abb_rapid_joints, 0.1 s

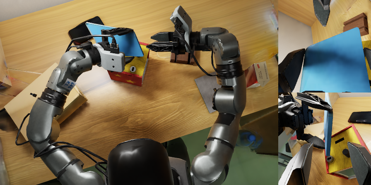R joints -79 -46 17 37 53 70 62, 368 -70 236, 25 92 -30, 68 -39 -62, 44. L joints -89 52 -67 23 -32 -20 -44, 377 -7 218, 29 -87 -39, -69 9 -72, 79. Camera 97 10 942, 19 -3 -98, -15 -99 0
T_ROB_R: MoveAbsJ [-78.7,-45.7,16.8,37.0,53.3,70.1,62.5], vmax, fine, tool0;
T_ROB_R: g_MoveTo 43.9;
T_ROB_L: MoveAbsJ [-88.7,51.8,-67.3,22.8,-31.8,-20.4,-43.6], vmax, fine, tool0;
T_ROB_L: g_MoveTo 79.2;

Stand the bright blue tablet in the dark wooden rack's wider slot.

T_ROB_R: MoveAbsJ [-79.1,-45.5,16.8,36.8,53.4,70.2,62.5], vmax, fine, tool0;
T_ROB_R: g_MoveTo 43.2;
T_ROB_L: MoveAbsJ [-89.9,51.1,-66.8,22.7,-31.5,-20.6,-42.7], vmax, fine, tool0;
T_ROB_L: g_MoveTo 38.9;
